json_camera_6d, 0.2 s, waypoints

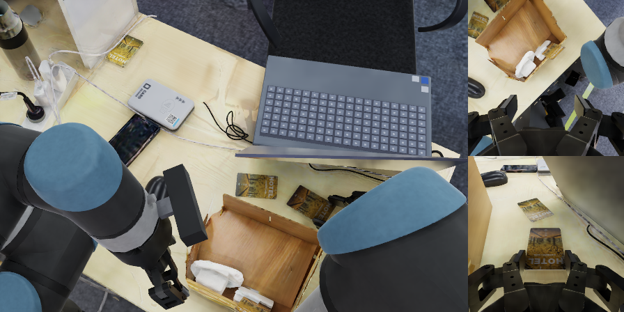R 187 111 1026, -69 -18 70, 58 -71 39, 49. L -83 151 708, 23 51 83, 29 78 -56, 72. Camera 984, 0 -47 -88
{"right": {"position": [0.187, 0.111, 1.026], "rotation": [-0.425, -0.674, -0.604, 0.580, -0.715, 0.390], "gripper": 0.049}, "left": {"position": [-0.083, 0.151, 0.708], "rotation": [0.929, -0.367, -0.036, 0.286, 0.779, -0.558], "gripper": 0.072}}

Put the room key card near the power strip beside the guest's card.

{"right": {"position": [0.187, 0.111, 1.026], "rotation": [-0.424, -0.674, -0.605, 0.580, -0.715, 0.390], "gripper": 0.066}, "left": {"position": [-0.083, 0.151, 0.708], "rotation": [0.929, -0.368, -0.036, 0.287, 0.779, -0.557], "gripper": 0.072}}
